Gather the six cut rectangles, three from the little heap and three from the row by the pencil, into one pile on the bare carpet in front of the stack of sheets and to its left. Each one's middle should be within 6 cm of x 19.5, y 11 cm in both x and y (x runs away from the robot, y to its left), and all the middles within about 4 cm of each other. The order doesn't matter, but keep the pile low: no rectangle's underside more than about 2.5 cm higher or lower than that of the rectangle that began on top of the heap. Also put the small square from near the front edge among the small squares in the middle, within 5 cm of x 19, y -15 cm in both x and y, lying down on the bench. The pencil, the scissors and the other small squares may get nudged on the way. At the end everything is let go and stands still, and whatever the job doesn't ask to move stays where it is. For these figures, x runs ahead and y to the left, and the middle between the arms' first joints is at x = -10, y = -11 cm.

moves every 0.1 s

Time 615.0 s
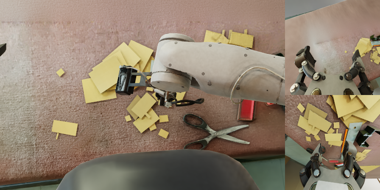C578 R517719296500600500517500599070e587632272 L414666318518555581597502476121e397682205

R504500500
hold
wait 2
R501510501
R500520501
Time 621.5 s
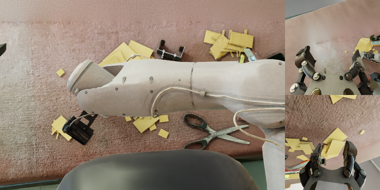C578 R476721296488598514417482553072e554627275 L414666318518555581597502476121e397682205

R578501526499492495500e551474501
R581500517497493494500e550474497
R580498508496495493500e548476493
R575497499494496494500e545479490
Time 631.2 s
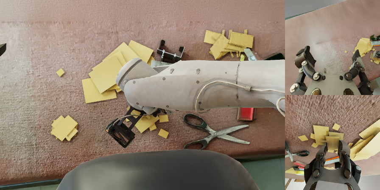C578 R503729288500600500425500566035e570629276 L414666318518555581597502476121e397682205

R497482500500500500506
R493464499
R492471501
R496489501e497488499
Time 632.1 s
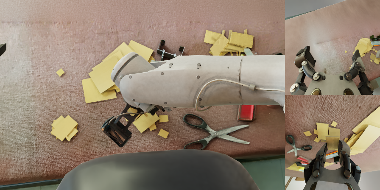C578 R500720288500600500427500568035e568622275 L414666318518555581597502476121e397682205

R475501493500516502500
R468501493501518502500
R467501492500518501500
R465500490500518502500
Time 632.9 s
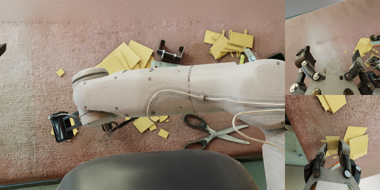C578 R475721281495600502473497596035e549627274 L414666318518555581597502476121e397682205

R465501490500518502500
R465501489500518502500
R464501489500518502500
R464501489500518503500
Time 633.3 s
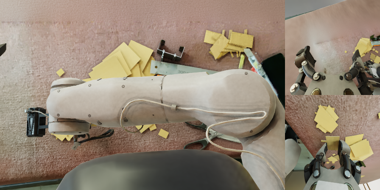C578 R461721277493600504500496600035e539631271 L414666318518555581597502476121e397682205

R464502489499518503500
R467508490499518502500
R469513490500519502500
R482514492500511501500e486522491
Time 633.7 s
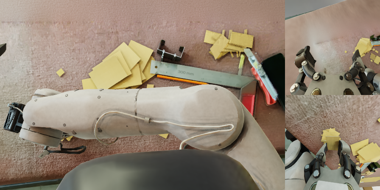C578 R449724273491599506525496597035e529637267 L414666318518555581597502476121e397682205

R493513496e496519495
R498508498499500501522
R500504500499500500522
R507480503499500500516
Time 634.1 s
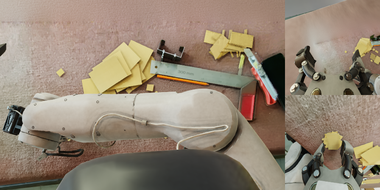C578 R448726272491599505526497596054e529640266 L414666318518555581597502476121e397682205

R513459505
R509467507
R503488505
hold
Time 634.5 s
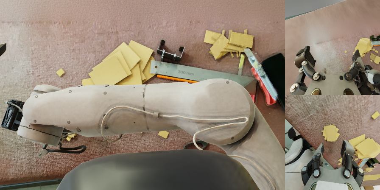C578 R451717274491599505526498596057e534635269 L414666318518555581597502476121e397682205

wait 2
R507500504500503500500e506500503
R523502512499509499500e519500508
R543504523498516498500e536500513
R561504530497523498500e551500515
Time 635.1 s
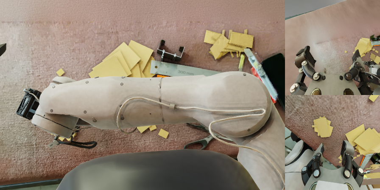C578 R462718279494600504542499591057e542635272 L414666318518555581597502476121e397682205

R573504529496527497500e562499514
R576502523496527497500e565499509
R571501516497524497500e561499503
R558500509497520498500e550499499
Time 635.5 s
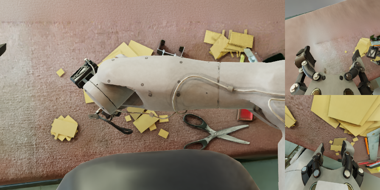C578 R490719287499600500571500571057e564635276 L414666318518555581597502476121e397682205

R536499504498513499500e532499498
R515499503500505500500e514500499
R503499501
hold
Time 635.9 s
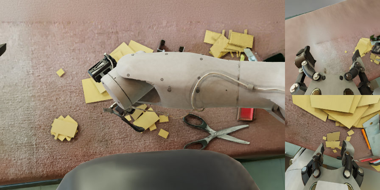C578 R496719288500600499576500565057e571635276 L414666318518555581597502476121e397682205

hold
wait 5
R500510501500501500500
R500519501500502500500
R501525499499503499500
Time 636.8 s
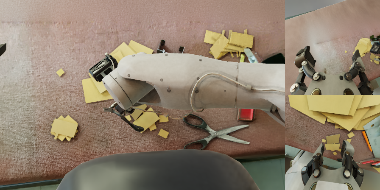C578 R496722289499600500577501564057e571637275 L414666318518555581597502476121e397682205

R501526498499503499500
R500519499
R501513498
R500506499500500500486
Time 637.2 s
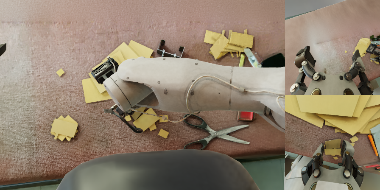C578 R496729288500600500579500562055e570641275 L414666318518555581597502476121e397682205

R501503499500500500486e498497501
R501501500500500500490e498495501
hold
hold
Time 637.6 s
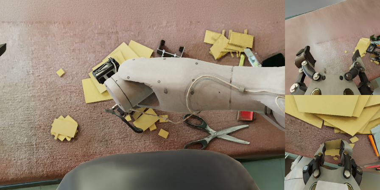C578 R496730288499600500579500561046e570641275 L414666318518555581597502476121e397682205

hold
R496483498500499500507
R492465497
R492471500
R496488502
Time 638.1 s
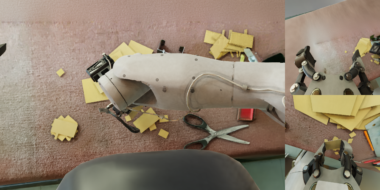C578 R494721288499600500578500562046e568636276 L414666318518555581597502476121e397682205

hold
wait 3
R487500496
R475500493501501501500
R466500490501500502500
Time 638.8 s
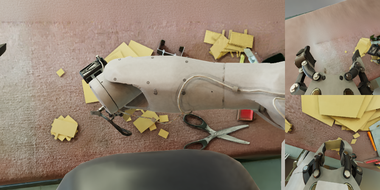C578 R488721286499600501579500562046e564636276 L414666318518555581597502476121e397682205

R464500490501500503500
R462500490501500503500
R463500490501500503500
R463500489
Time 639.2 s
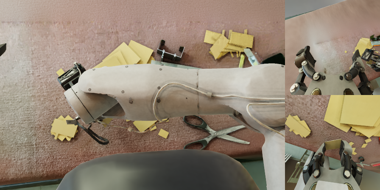C578 R474721282496600502579502561046e553639275 L414666318518555581597502476121e397682205

R463500489501500502500e468500495
R462500490502500503500e468499494
R464500492502500502500
R465500491502500502500
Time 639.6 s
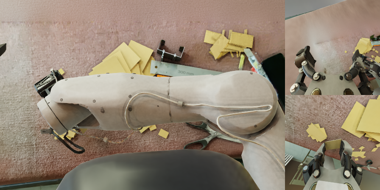C578 R462721278493600504579503561046e543639273 L414666318518555581597502476121e397682205

R464501489
R465507489501500502500
R467512491501501503500
R480510494
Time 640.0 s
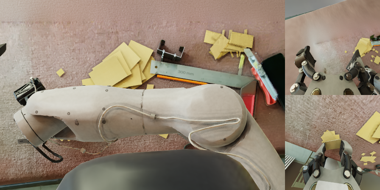C578 R449723275490599506579504561046e532642268 L414666318518555581597502476121e397682205

R492509497
R498510501
R500508501500500500525
R500504500500500500525
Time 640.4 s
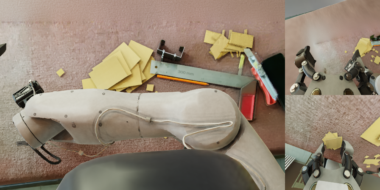C578 R447726273490599505579505560053e530644266 L414666318518555581597502476121e397682205

R506481501501500500517
R513460502
R509468504
R504488506
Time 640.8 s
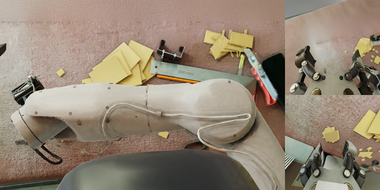C578 R450716274490599506579504561070e534638269 L414666318518555581597502476121e397682205

R501499502
hold
hold
R506501503e505500502
R522503509500500498500e518498507
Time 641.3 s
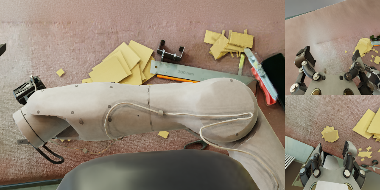C578 R452717274490599506579504561070e537638270 L414666318518555581597502476121e397682205

R544505516500500497500e534496512
R563507519499500496500e550494515
R576507518498501495500e561492513
R581505512498501495500e566491509
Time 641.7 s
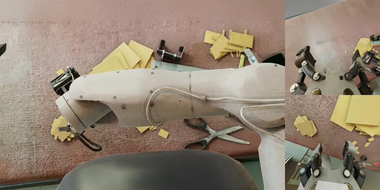C578 R472719280495600504579501561070e552636275 L414666318518555581597502476121e397682205

R579502503497501496500e566490503
R569500496497501497500e560491498
R554499494497501498500e547493495
R534499494e530496495
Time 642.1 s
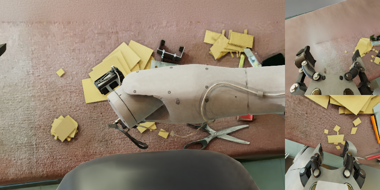C578 R500719279500600500580500561070e575633275 L414666318518555581597502476121e397682205

R515500498e513498497
R504500500
hold
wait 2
R500511499
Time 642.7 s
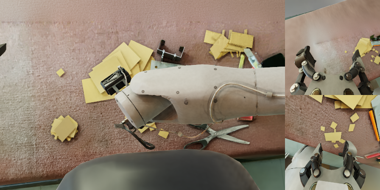C578 R502719279500600500580500560070e578633275 L414666318518555581597502476121e397682205

R501520499500499500500
R502527497
R501527498499499500500
R500520498
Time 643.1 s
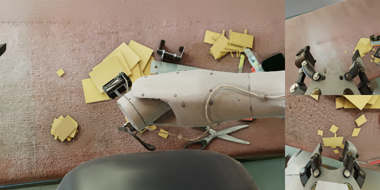C578 R503728278500600500579500562070e577637275 L414666318518555581597502476121e397682205

R500513499e495501501
R499506500500499500488e495497501
R500501502501499499488
R500500501501500499491
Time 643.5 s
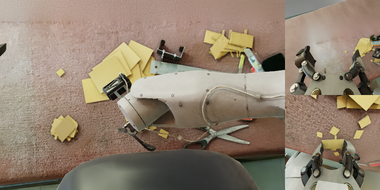C578 R503730278500600500578500562061e576637275 L414666318518555581597502476121e397682205

hold
hold
hold
R496483500500500500507
R492465500
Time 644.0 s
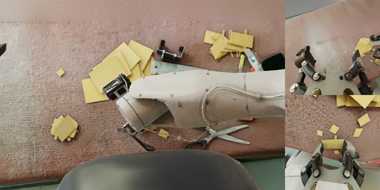C578 R503727278501600499579500562061e576636275 L414666318518555581597502476121e397682205

R492471502
R495488502
R499498499
hold
R487499498
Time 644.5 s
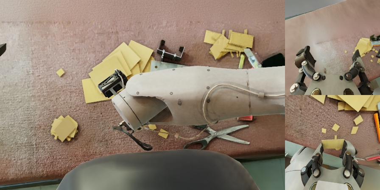C578 R501722278500600500579500562061e574632275 L414666318518555581597502476121e397682205

R474498497501500502500
R465498497
R464499496
R463499497501500502500
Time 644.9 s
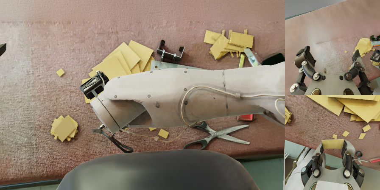C578 R488721277499600501579500562061e564634276 L414666318518555581597502476121e397682205

R463499496
R463499496501500503500e468497499
R463499496e468495497
R465498499502499501500
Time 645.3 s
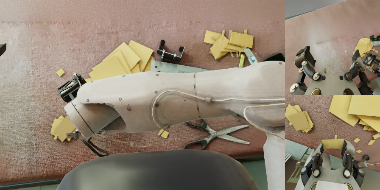C578 R474721276496600503579502562061e552634275 L414666318518555581597502476121e397682205

R464498498502499502500
R463499496
R463499495500500502500
R463499495501500502500
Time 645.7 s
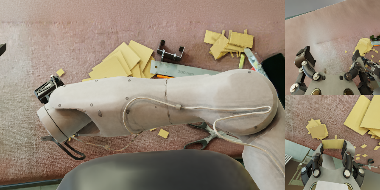C578 R461721275494600504579502562061e541635272 L414666318518555581597502476121e397682205

R463500495
R465506495501500502500
R467512496
R481514497
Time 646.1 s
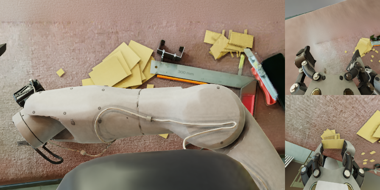C578 R449723274492599506579503562061e530638267 L414666318518555581597502476121e397682205

R492512498
R499507500500500501514
R500504500500500501510
R500481500500500501506
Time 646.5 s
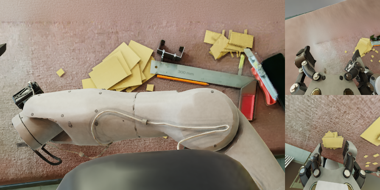C578 R448725273491599505578504562071e529639266 L414666318518555581597502476121e397682205

R499459500
R498449502
R499452503
R500472502
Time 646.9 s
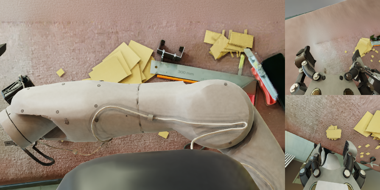C578 R447709273491599505578504562071e530630268 L414666318518555581597502476121e397682205

R499489502e499489499
Re498495499
R500499502
hold
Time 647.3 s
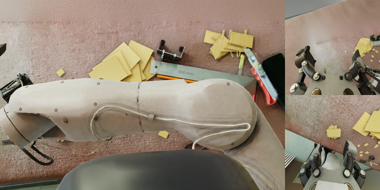C578 R447707273491599505578504562071e531628268 L414666318518555581597502476121e397682205

hold
hold
hold
hold
